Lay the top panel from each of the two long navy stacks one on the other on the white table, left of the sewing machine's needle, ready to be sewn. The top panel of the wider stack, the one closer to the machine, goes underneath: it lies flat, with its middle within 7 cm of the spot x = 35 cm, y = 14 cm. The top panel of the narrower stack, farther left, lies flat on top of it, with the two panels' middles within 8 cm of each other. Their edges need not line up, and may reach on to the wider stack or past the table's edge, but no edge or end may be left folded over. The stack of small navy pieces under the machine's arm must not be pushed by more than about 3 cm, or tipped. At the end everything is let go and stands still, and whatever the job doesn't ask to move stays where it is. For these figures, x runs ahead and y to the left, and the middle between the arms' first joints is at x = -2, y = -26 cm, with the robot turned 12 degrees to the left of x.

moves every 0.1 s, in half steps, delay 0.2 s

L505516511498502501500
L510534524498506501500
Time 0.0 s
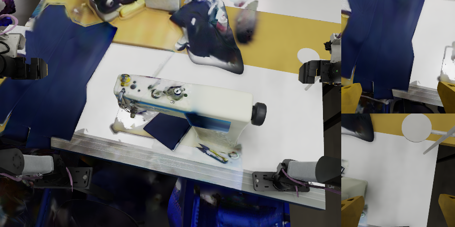C566 R611664350503589545600499494094 L382663360500587548600500499094

L514556538496508500493
L519566551496510502493
L520564559498512501495
L520564563501512502494
L518562564503512501494
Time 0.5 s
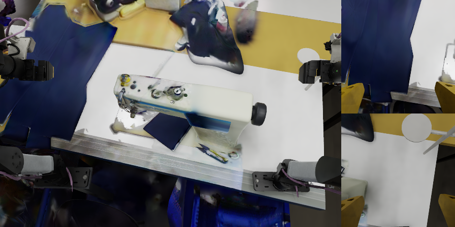C566 R611664350503589545600499494094 L385674365503590544600499494088

L520564563503512503500
L520564563503514503494
L522566564503514503494
L522566564501514502500
L522566564501516502494
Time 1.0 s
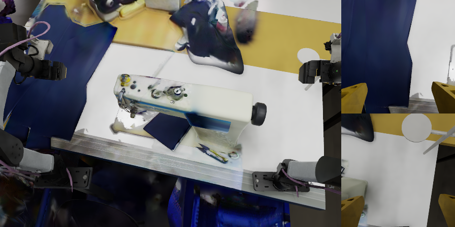C566 R611664350503589545600499494094 L388687375506591541599499488079

L522568562501516502494
L523568560501516502500
L526570558500516500494
L529570559500516500495
L528572558499516498500
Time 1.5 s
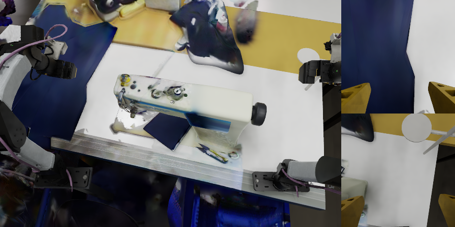C566 R611664350503589545600499494094 L392701385508592538598500481071

L528572558497518499494
L528570558499518498494
L530564561500518500500
L530548566504514498500
L528534566508510499500
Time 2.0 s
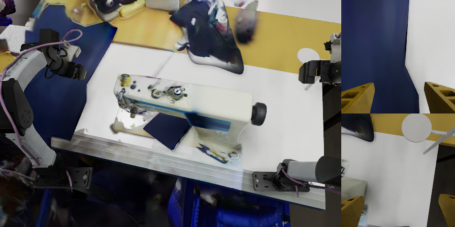C566 R611664350503589545600499494094 L396718394511594532596498473062

L524524557508508499500
L521520545508506499500
L518512538506504498500
L516510532506504498500
L513508531
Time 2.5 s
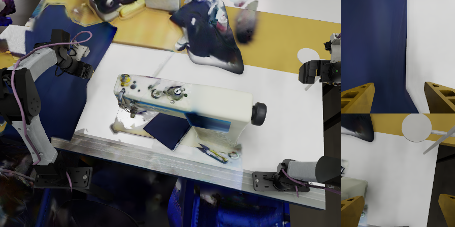C566 R611664350503589545600499494094 L399727402512594532595499468062

L514508529
L515510526
L515510526
L514508524
L514506522
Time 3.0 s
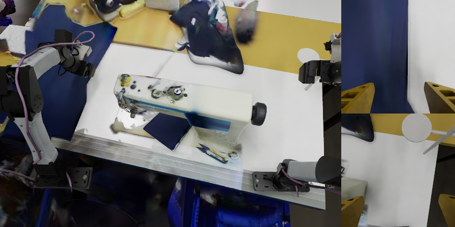C566 R611664350503589545600499494094 L400730406512594533595499468062

L512502519
L511500517
L511498515
L510498513
L509498511
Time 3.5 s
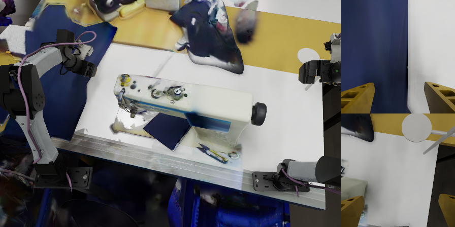C566 R611664350503589545600499494094 L401732407513593533594499467062

L509498511
L508498508
L506500504
hold
hold
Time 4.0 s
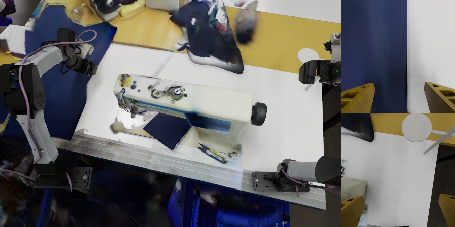C566 R611664350503589545600499494094 L402731409513593534594499467062

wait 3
L503506497
L506510498
L507512495
L507518495
L507520495
L504522494
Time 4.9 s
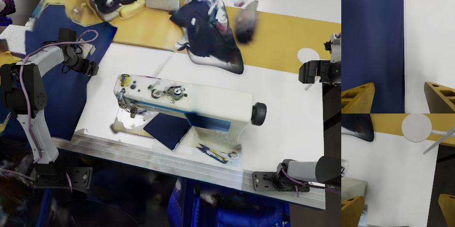C566 R611664350503589545600499494094 L403732409514593534594498467062

L502526490
L499530487
L496534486
L495534489
L495534489
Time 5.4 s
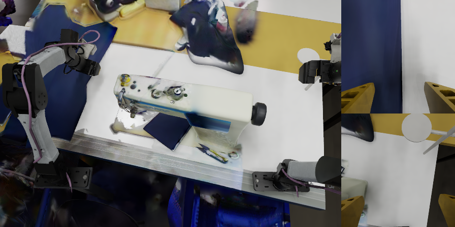C566 R611664350503589545600499494094 L404733410514592535594498466062

L495532489
L495532489
L495532489
L495532489
L495532489
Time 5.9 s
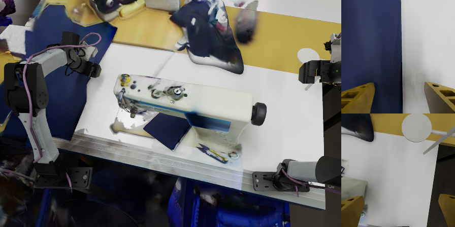C566 R611664350503589545600499494094 L404736410514593535594498466062

L495532489
L495532489
L496532486
L496536484
L495540483494498502500
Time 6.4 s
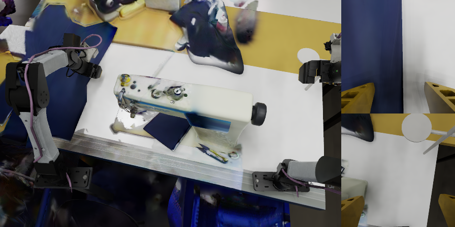C566 R611664350503589545600499494094 L404738411514592536594499466062

L500500500500500500500
L500500500
hold
hold
L498504496500500500460
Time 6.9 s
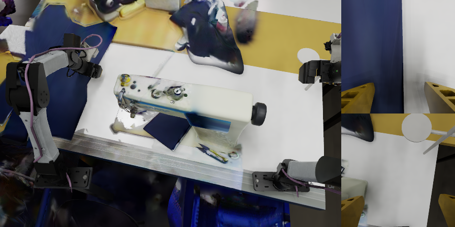C566 R611664350503589545600499494094 L404739412514592538594499466062

L498504496500500500460
L498504496500500500460
L498504496500500500477
L498504496500500500490
L498504496500500500492
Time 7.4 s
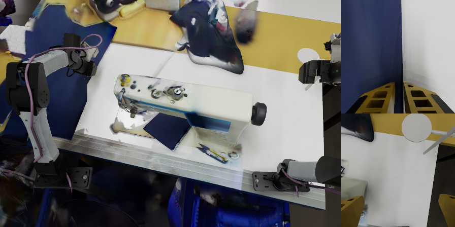C566 R611664350503589545600499494094 L404739412515592538594499466009

L498504496500500500492
L498502496500500500492
hold
hold
hold
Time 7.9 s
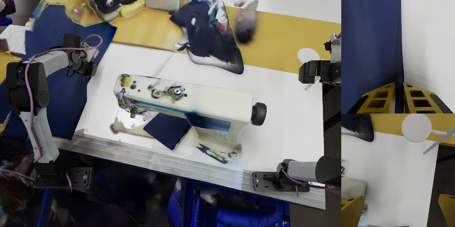C566 R611664350503589545600499494094 L404739411515592538594499466009

hold
L514480496
L529460497
L556456494498502501492
L580452495500504500492
L577450503
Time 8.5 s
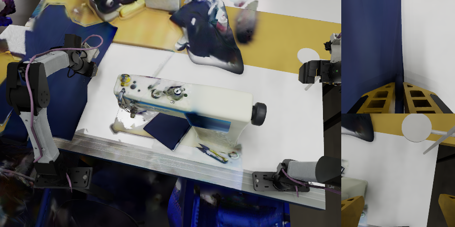C566 R611664350503589545600499494094 L406739411515592536594498466009

L577454509507502501492
L574456512507502501492
L575460514509502501492
L576470512507502501492
L567484509
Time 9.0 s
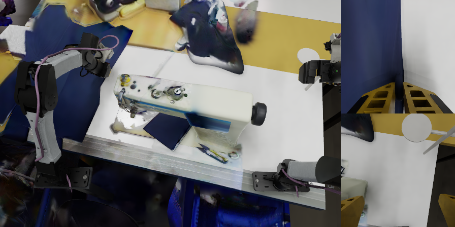C566 R611664350503589545600499494094 L423736408517593534592497461009

L554492510503498503492
L541500511
L526504511
L518506512
L514506514
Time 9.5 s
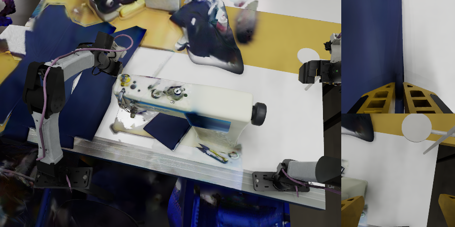C566 R611664350503589545600499494094 L436735408519592535590497457009

L512508514
L513508516
L516506517507498501492
L516508517507498501492
L516506517507498501492
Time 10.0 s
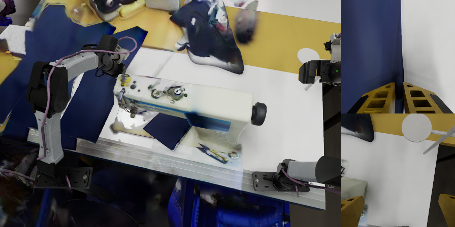C566 R611664350503589545600499494094 L438738407518593533591497458009

L511506515
L505506513
L504502514
L503502512
L503502512
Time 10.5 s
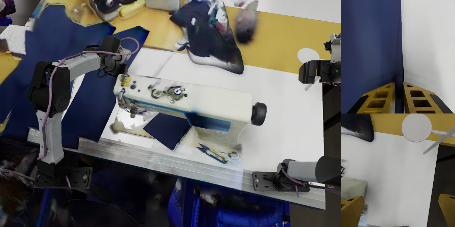C566 R611664350503589545600499494094 L440738407519592535591497458009

L503502512
L502500510
L502496510
L501494508
L501494508
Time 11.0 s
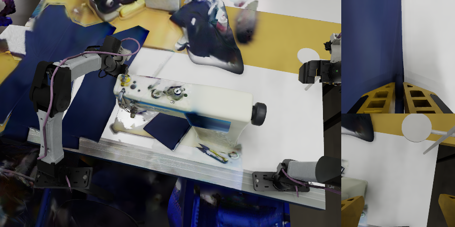C566 R611664350503589545600499494094 L440739408517592535591499459009

L502496504
L501496502
hold
hold
L500498500500502500523
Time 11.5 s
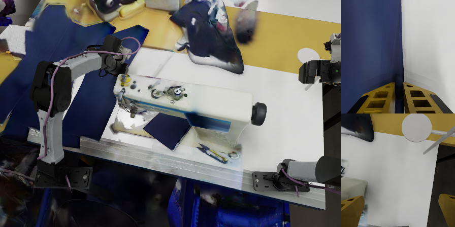C566 R611664350503589545600499494094 L441739409517592536591499459009

L500496500500502500523
L492468501500500500523
L484442502500500500506
L457430505500500500510
L435426505500500500507
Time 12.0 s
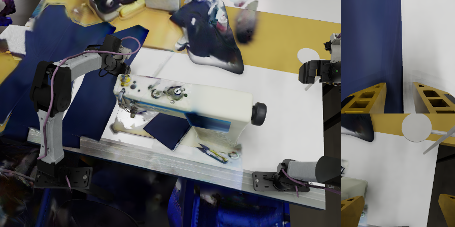C566 R611664350503589545600499494094 L441738409517592536591499459033

L412424508
L431434507
L435446505503500497500
L432460504
L422464504503502497500
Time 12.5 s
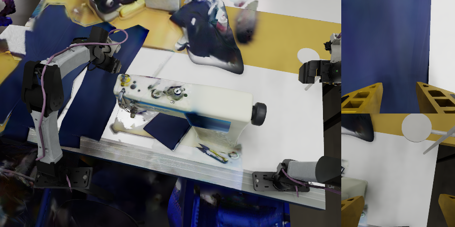C566 R611664350503589545600499494094 L428731412514592536593500462041

L430466503
L427466502506500498506
L428468500505502496506
L420472501503504497500
L434476497
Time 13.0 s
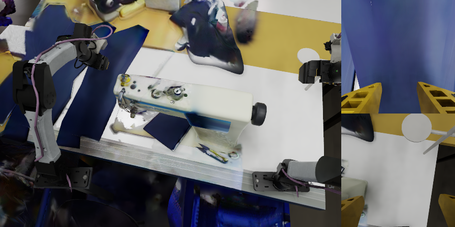C566 R611664350503589545600499494094 L415729415514592537594500465045

L429478497501502497500
L433476500
L424476504503502497500
L435476505505502496500
L431480505503502497507
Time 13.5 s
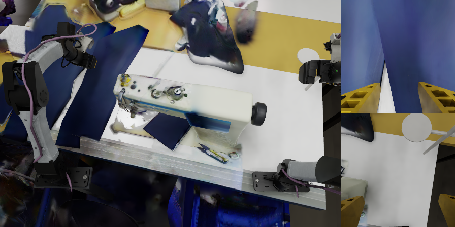C566 R611664350503589545600499494094 L401728416514592538594500466046

L432486504500504496507
L424488510502504495500
L437498505
L435508499496502495500
L436510496494504496500
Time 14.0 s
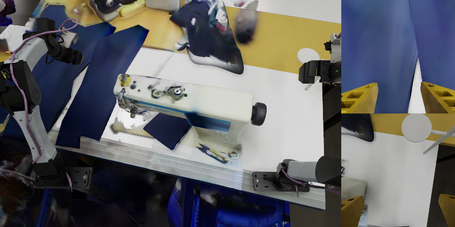C566 R611664350503589545600499494094 L385724420513590542595501469053

L425504503496502495500
L438504498
L434506497496502495506
L436508498496504495506
L427510502498504494500
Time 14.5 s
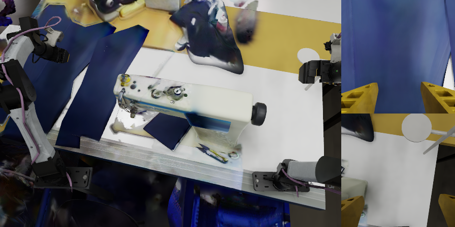C566 R611664350503589545600499494094 L370724422512590542596501472054

L439510495498502494500
L443520493495502493500
L454524493495504493500
L456528499497506493500
L460530493495504493500
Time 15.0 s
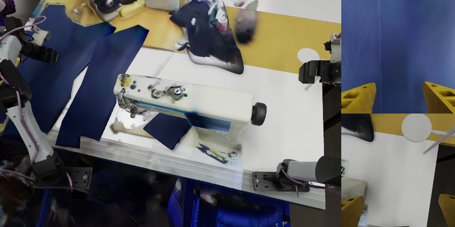C566 R611664350503589545600499494094 L355726425511589543596501473058

L470522491495504493500
L480518493498504494500
L488518492498506494500
L489518494500504494500
L487520495500504494500
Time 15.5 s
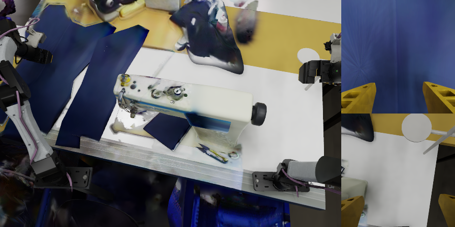C566 R611664350503589545600499494094 L349729425511590542596501473058

L484520494500502494500
L483518496500502494500
L485516500
L488512498
L494508496500504496500
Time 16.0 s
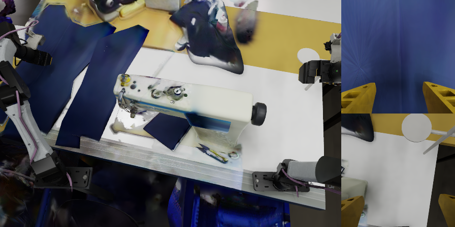C566 R611664350503589545600499494094 L347733425512590542596500473058

L497506493500504494500
L500504494500504494500
L500504494500502494500
L499506492498502494500
L499506492
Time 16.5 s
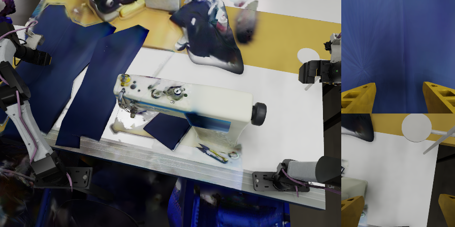C566 R611664350503589545600499494094 L346733426512590542596500472058

L500506494
L502504495
hold
hold
hold
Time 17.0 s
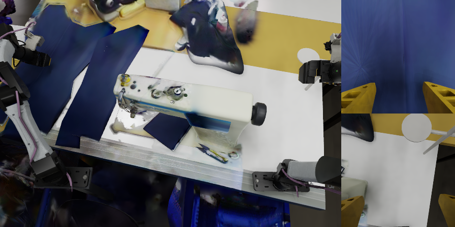C566 R611664350503589545600499494094 L346734425515590541596498471058

hold
L502504499
L506510498
L506510498
L507516497
L509514501
L509510501
L507510501
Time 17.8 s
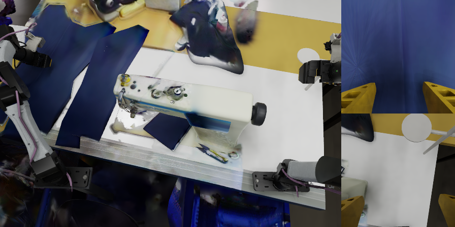C566 R611664350503589545600499494094 L346736424515590540596497471058

L505510502
L503510503
L503512503
L504516500
L506520498
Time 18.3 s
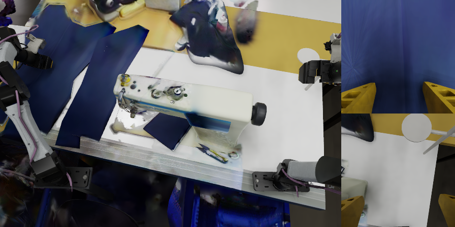C566 R611664350503589545600499494094 L346738424515590541596497471058

L500500500
L500500500500500500500
hold
hold
L503502501500500500460
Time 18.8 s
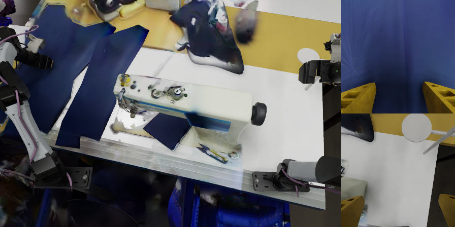C566 R611664350503589545600499494094 L346738425515589542596498471058

L503502501500500500460
L504502500500500500460
L504502498500500500480
L504502498500500500493
L502502499500500500493
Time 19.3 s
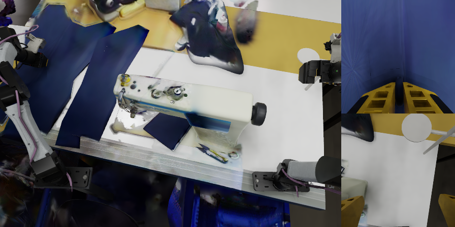C566 R611664350503589545600499494094 L346738425514589542596498471008

L502502499500500500493
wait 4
L507478495
L517454493
L537436485
L558418478
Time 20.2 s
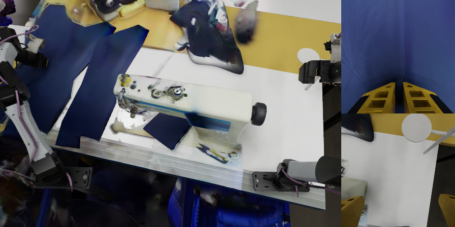C566 R611664350503589545600499494094 L346738425514589543596498471008

L579418476
L586424482506500504493
L580442484507498506493
L574454486509496505493
L569460489509494507493
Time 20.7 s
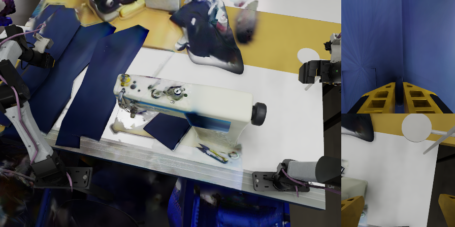C566 R611664350503589545600499494094 L360732418518591538595494469008

L565458490509494507493
L568452496512494508493
L569450495514494507493
L569452493513494505493
L570454492513494505493
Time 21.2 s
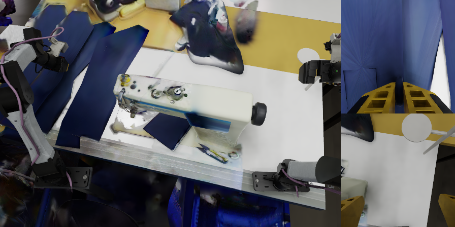C566 R611664350503589545600499494094 L377731412518591537595494468008

L571454494513494505493
L569458493511494506493
L570458492510494504493
L572458492512494504493
L572458490512494504493
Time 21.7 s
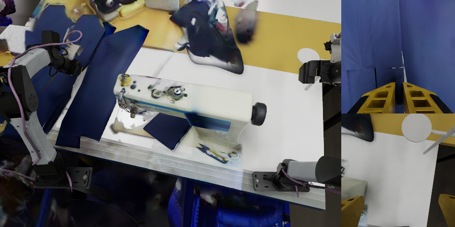C566 R611664350503589545600499494094 L393729406517591537595495468008

L573458489512494504493
L574458491512492504493
L572460492512492504493
L574460491512492502493
L573460489512492502493
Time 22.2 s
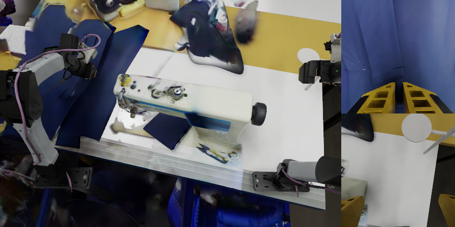C566 R611664350503589545600499494094 L410728401516592537594497467008

L572462490512492502493
L572474490512492502493
L572486490512492502493
L552488496512492502493
L536500502512492502493
